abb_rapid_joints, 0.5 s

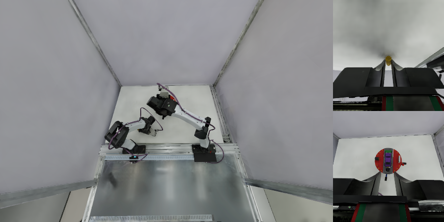R joints 65 112 128 -72 56 51, 295 28 326, 88 -7 -47, -8 -100 0, 41. L joints -36 86 36 -46 -15 68, 179 265 16, 7 26 -96, -96 27 0, 15. Camera -146 2 970, 49 1 -87, -1 -100 -2
T_ROB_R: MoveAbsJ [64.8,112.2,128.2,-72.2,56.0,51.0], vmax, fine, tool0;
T_ROB_R: g_MoveTo 40.6;
T_ROB_L: MoveAbsJ [-36.4,85.7,35.9,-46.2,-14.9,68.2], vmax, fine, tool0;
T_ROB_L: g_MoveTo 15.5;

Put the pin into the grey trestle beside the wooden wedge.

T_ROB_R: g_MoveTo 40.2;
T_ROB_L: MoveAbsJ [-34.2,80.4,48.7,-62.8,-13.1,60.1], vmax, fine, tool0;
T_ROB_L: g_MoveTo 0.0;
